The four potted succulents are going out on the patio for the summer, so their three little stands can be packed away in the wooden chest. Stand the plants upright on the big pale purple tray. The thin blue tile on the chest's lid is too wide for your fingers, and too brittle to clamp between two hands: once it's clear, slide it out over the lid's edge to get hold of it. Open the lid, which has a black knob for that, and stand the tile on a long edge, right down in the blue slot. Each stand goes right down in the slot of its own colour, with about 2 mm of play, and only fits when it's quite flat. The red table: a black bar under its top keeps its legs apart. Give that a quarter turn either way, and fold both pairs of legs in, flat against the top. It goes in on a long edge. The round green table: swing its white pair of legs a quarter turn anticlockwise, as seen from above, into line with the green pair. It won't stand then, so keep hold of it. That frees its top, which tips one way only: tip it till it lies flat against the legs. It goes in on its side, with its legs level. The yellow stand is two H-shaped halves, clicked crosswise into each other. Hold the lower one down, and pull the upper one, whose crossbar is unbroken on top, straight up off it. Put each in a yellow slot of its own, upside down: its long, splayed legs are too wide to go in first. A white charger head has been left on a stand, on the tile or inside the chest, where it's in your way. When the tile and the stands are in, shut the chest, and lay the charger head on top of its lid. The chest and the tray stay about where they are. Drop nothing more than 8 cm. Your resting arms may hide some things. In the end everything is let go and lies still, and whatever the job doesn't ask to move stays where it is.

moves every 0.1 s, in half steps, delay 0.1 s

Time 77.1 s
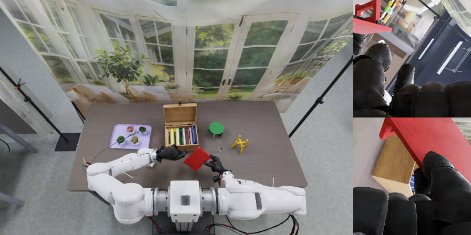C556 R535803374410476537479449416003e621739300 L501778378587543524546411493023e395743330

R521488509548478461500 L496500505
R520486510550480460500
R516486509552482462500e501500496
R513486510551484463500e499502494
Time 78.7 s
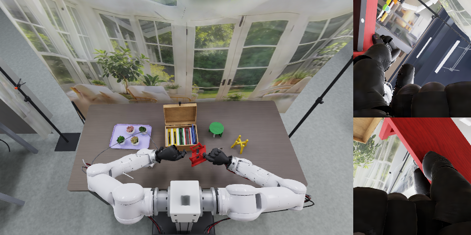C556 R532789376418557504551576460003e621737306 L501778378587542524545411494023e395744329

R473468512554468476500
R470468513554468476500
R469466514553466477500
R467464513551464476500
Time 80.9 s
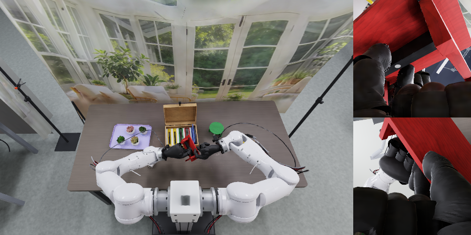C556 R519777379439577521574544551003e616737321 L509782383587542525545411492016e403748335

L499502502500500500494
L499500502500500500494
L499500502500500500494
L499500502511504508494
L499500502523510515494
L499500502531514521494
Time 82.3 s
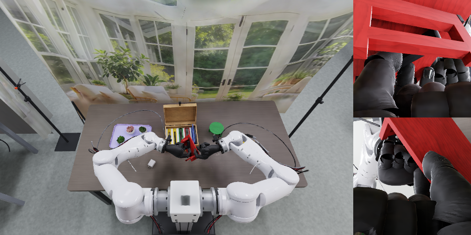C556 R519777379439577521574544551002e616737321 L509783384576557532562450440009e402735343

L500496500534514521494
L500496500533516520494
L500496500533516523494
L501498498533516523494
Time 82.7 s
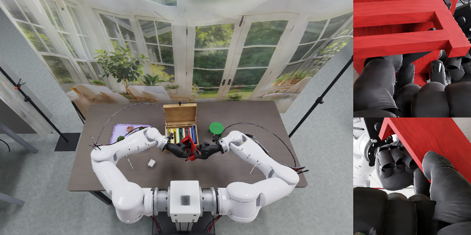C556 R519776379439577521573544551002e616737321 L509783384570560538561477424009e402728346

L503498500533516523494
L503498500533516523494
L501496498534516521494
L502496497534516521494
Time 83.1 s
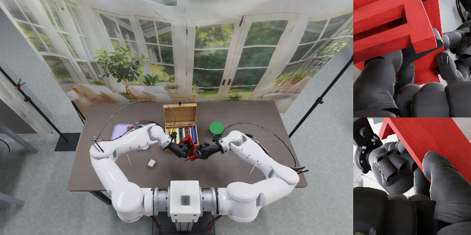C556 R519777379439577521574544551002e616737321 L509783384564561546554506416009e403722348

L502496497533518523494
L502498497528516519494
L502498497523512515494
L504498495512506507494
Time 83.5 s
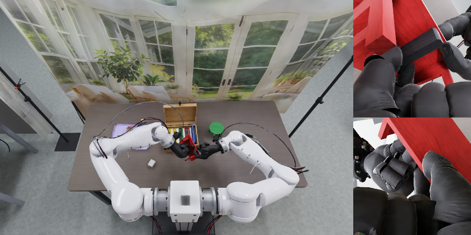C556 R519776379439577521573544551002e616737321 L508783385560560553542532415009e404716350

L504498495
L502500494
L502500494
L504500495
L504500495
L502500494
L501500496
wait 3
L501500498500500500522
L501500498500500500522
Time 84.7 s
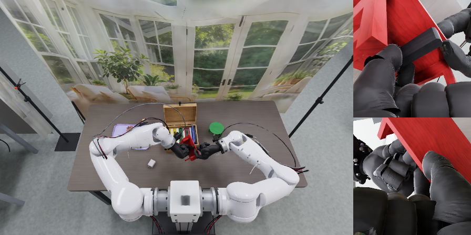C556 R519777379439577521573544551002e616737321 L509783385560559554540536416009e404715350

L501500498500500500514
L497502508
L498502506
L498502506
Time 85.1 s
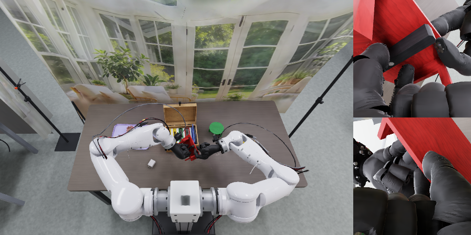C556 R519777379439577521574544551002e616737321 L509783383561559553539536415025e404715350

L498500503
L480492490
L464484478
L453480472
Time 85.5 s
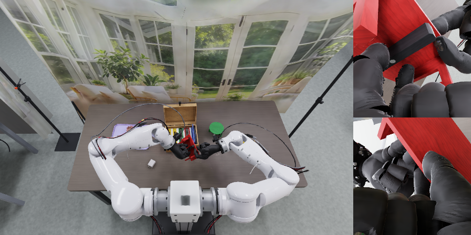C556 R519777379439577521574544551002e616737321 L507781383561559554540536416025e402714349

L453478472498500503500
L460474492492498504506
L469470514490496503506
L483482519496496502500
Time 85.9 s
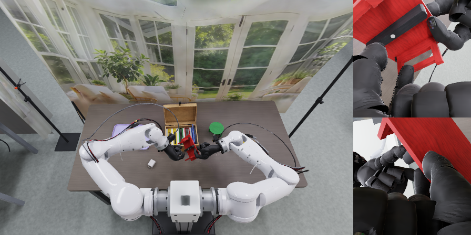C556 R519777379439577521574544551002e616737321 L499777379559562552540533415028e396711344

L494492511
hold
hold
L491492516
L484488531
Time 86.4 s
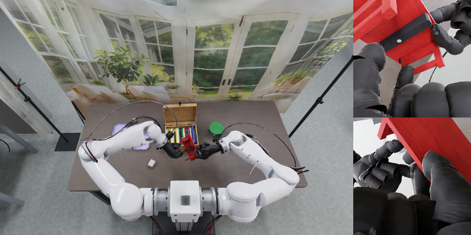C556 R519777379439577521574544551002e616737321 L497775381558563552541533415029e396710343

L484484538
L487486533
L505496526
L519506522
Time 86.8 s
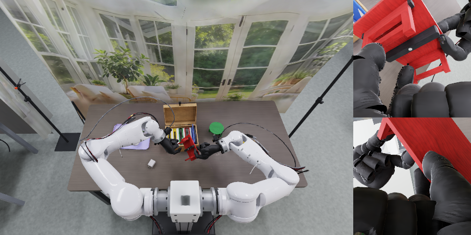C556 R519777379439577521574544551002e616737321 L494773388558563552541533415029e397710344

L526510515
L525512517
L521512496
L517512475
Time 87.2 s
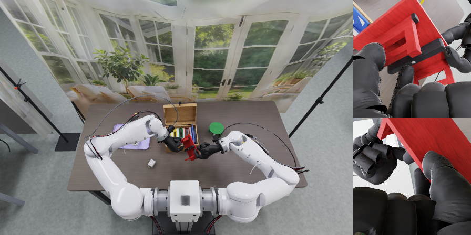C556 R519777379439577521574544551002e616737321 L499775391558563552541533415029e401710348

L518514463
L520516465
L525520471
L528522476
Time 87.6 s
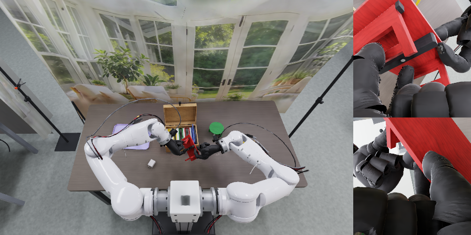C556 R519777379439577521574544551002e616737321 L503777386558562553542533415030e401711348

L533522483
L533522490
L520514493
L506508495
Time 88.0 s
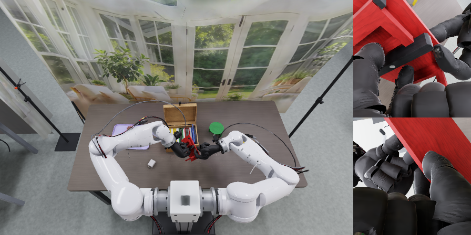C556 R519777379439577521574544551002e616737321 L508780384558562553541534415030e404713350

L480494480
L460484467
L452480464
L456482469
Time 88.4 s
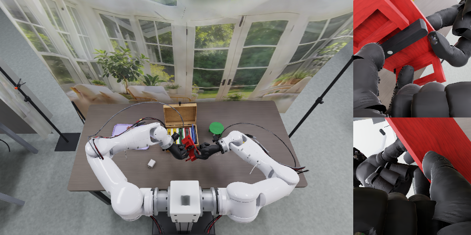C556 R519777379439577521574544551002e616737321 L504779380558562552541533415030e400712347

L475490481
L490498493
hold
hold
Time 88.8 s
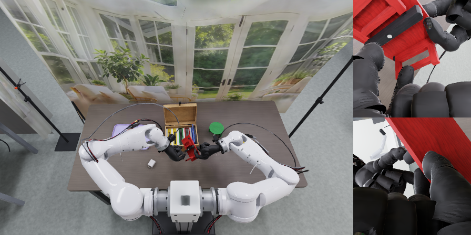C556 R519777379439577521574544551002e616737321 L500777377558563552541533415030e396711343

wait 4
L509510479497500498500
L518518456496498495500
L520522447496498495500
L516518452
L519514482
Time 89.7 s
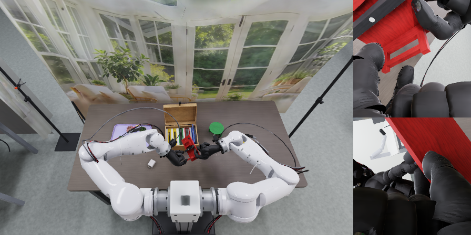C556 R519777379439577521574544551002e616737321 L503780370559562552543531415030e395713343

L525514504
L529512517
L527512518
L509502524
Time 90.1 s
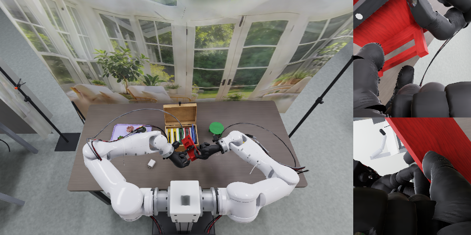C556 R519777379439577521574544551002e616737321 L507783370559562551542530414030e398714345

L491492531
L488488539
L489486544
L498490546
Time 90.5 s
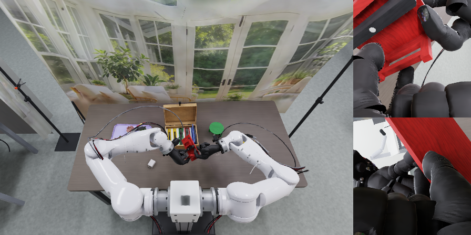C556 R519777379439577521574544551002e616737321 L506782375559562551542530414030e400714347

L506494545
L513498543
L518500539
L513500525
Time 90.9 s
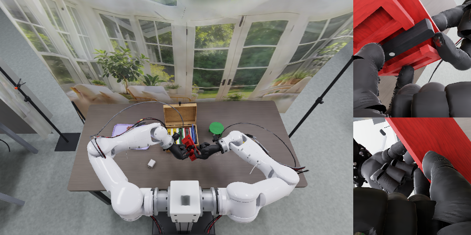C556 R519777379439577521574544551002e616737321 L507782383559562551542530414030e402714349

L507498510
L481488488
L461480472
L453478469
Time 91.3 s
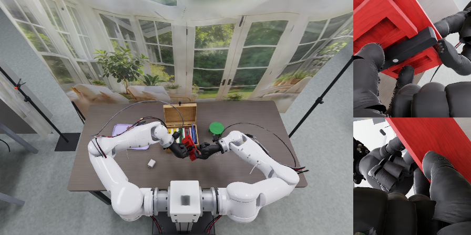C556 R519777379439577521574544551002e616737321 L505780383559562551543530415030e402713349

L458480473
L477490485e477504477
L494496495e492508491
L504498498
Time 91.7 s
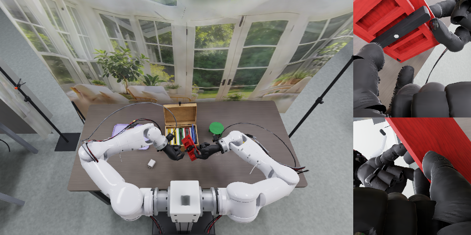C556 R519777379439577521574544551002e616737321 L499778379559562551542530415030e395712343

hold
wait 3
R495504534494512491500
R487510566490522480500
R480510598488532473500
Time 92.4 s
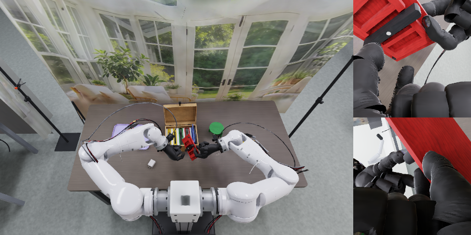C556 R519778383445580521578542546002e615737323 L499778379559562551543530415030e395713343

R477512616487536467500
R474510623487538467500
R473508625487536467500
R476514607489532472500
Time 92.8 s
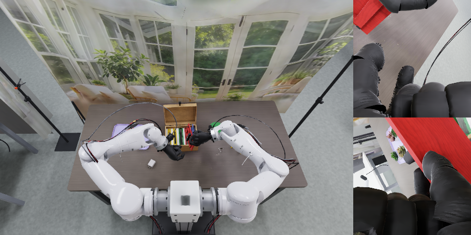C556 R515782405471593523595525519002e607739333 L499778379559562551543530415030e395713343

R477518593493528477500
R486530552494516488500
R493536522498504496500
R501528506
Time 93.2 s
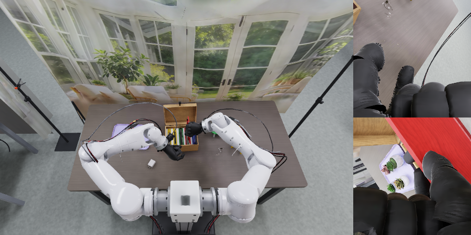C556 R511787420487597521599512503002e597741343 L499778379559562551543530415030e395713343

R502514501
hold
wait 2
R500504503
R500506503
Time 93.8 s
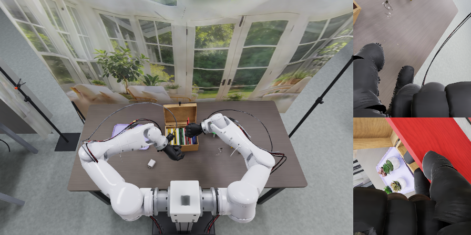C556 R511790421488597521599512503002e596741343 L499778379559562551543530415030e395713343

R500516500
R500522500
R499526502494500501500
R496524505490500500500
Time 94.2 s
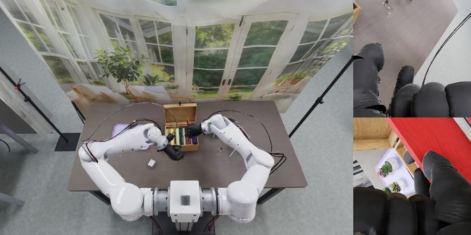C556 R511792421488597520599512503002e595742344 L499778379559562551543530415030e395713343

R497520508491502498500
R500514507493502500500
R502514504
R502514501
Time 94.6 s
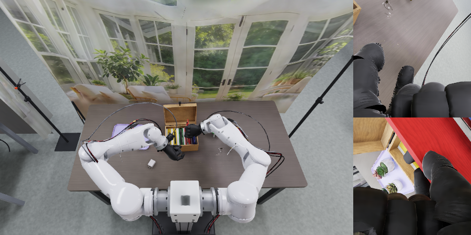C556 R511796422488598515599512502002e592743345 L499778379559562551543530415030e395713343

R500512500
R500510500e500492503
R506508499e505490504
R513502503
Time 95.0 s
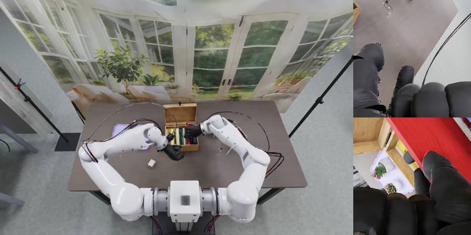C556 R510798421487598514599513502002e591742346 L499778379559562551543530415030e395713343

R514502505
R505500506
R501500506
R501502506
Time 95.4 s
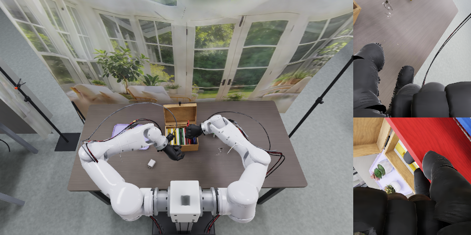C556 R512799422488598514599512502002e592742346 L499778379559562551543530415030e395713343

R502504501504500501500
R500508497507500500500
R500512493508500499500
R500512493508500499500
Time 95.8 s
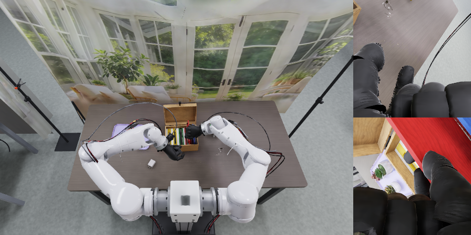C556 R511800422487598517599512502002e592742345 L499778379559562551543530415030e395713343

R502508497
R503504500
hold
hold
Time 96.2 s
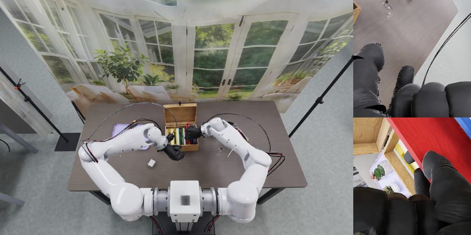C556 R511801421488597520599512503002e593743344 L499778379559562551543530415030e395713343

R503516500502500501500
R501534498502500504500
R501542496
R501540496500500503500
R498528496
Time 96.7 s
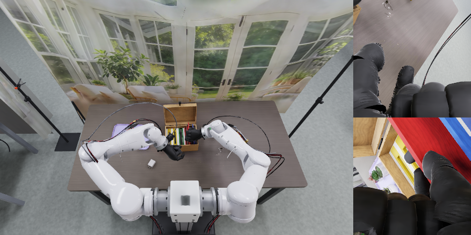C556 R512806421486597522599514503002e592745344 L499778379559562551543530415030e395713343

R500524497
R498512499498500499516
R498506499498500499516
R498502499500500500510
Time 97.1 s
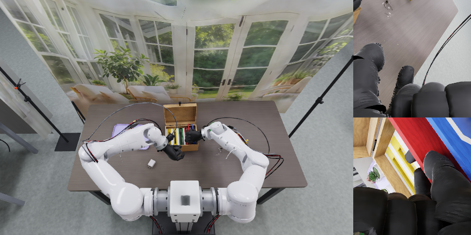C556 R511810421485596522599515503008e591746343 L499778379559562551543530415030e395713343

hold
hold
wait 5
R501472498
R501440498
